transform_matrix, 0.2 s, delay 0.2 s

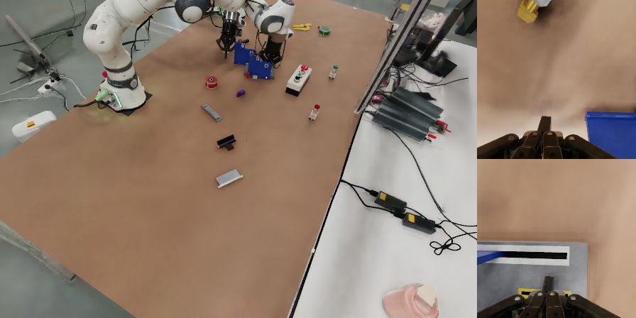R 457 39 33, -11 5 -99, 92 38 -9, 0. L 217 0 31, 24 -63 -74, 94 35 0, 0. Camera 859 -1163 863, -24 55 -80, 88 47 6
right matrix: -0.373 0.921 -0.115 0.457 0.924 0.380 0.046 0.039 0.086 -0.089 -0.992 0.033; gripper: 0.000
left matrix: -0.263 0.936 0.236 0.217 0.688 0.353 -0.634 0.000 -0.676 -0.004 -0.737 0.031; gripper: 0.000

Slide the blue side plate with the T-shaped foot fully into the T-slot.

right matrix: -0.373 0.920 -0.120 0.453 0.924 0.380 0.040 0.039 0.083 -0.096 -0.992 0.025
left matrix: -0.265 0.936 0.234 0.245 0.685 0.353 -0.637 0.009 -0.678 -0.008 -0.735 0.027
